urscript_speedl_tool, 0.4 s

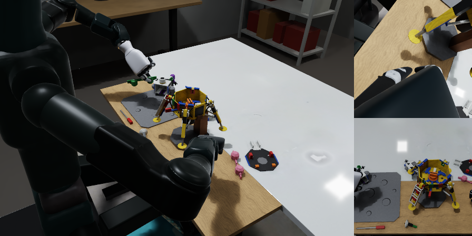R 66 664 723, -27 81 53, 51 -34 79, 3, tips -32 70 211, -23 93 205, -28 67 143, -46 80 131, -69 90 130. L -123 620 1163, 50 85 15, 24 3 -97, 27, tips 7 70 218, 1 117 214, 16 74 153, 34 84 140, 58 94 142. Camera 747, 0 58 81, 100 1 0

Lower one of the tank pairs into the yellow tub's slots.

speedl(in_tool([0.000, 0.000, 0.000, 0.00, 0.00, 0.00]), a=5) # right
rq_move(254) # right
set_thumb([0.000, 0.000, 0.000]) # right
set_index([0.000, 0.000, 0.000]) # right
set_middle([0.000, 0.000, 0.000]) # right
set_ring([0.000, 0.000, 0.000]) # right
set_little([0.000, 0.000, 0.000]) # right
speedl(in_tool([0.125, 0.095, -0.102, -0.12, 0.03, 0.07]), a=5) # left
rq_move(255) # left
set_thumb([0.000, 0.000, 0.000]) # left
set_index([0.000, 0.000, 0.000]) # left
set_middle([0.000, 0.000, 0.000]) # left
set_ring([0.000, 0.000, 0.000]) # left
set_little([0.000, 0.000, 0.000]) # left
